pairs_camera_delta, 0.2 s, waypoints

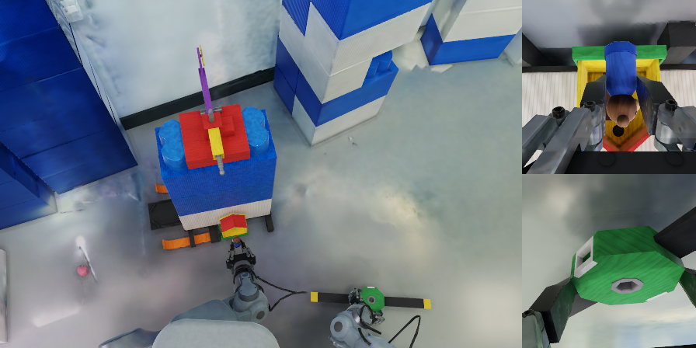R 350 405 1481, 41 -2 91, -67 -69 28, 82. L -80 224 1526, -17 -47 87, -98 17 -10, 24. Camera 1570, 2 -40 -92

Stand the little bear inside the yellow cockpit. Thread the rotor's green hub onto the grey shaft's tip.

R: position x=+0 y=+0 z=+0 rotation rx=+0.4 ry=-0.1 rz=+0.2 grip=-12 | L: position x=-5 y=-25 z=+11 rotation rx=-0.1 ry=+0.1 rz=-0.9 grip=-11
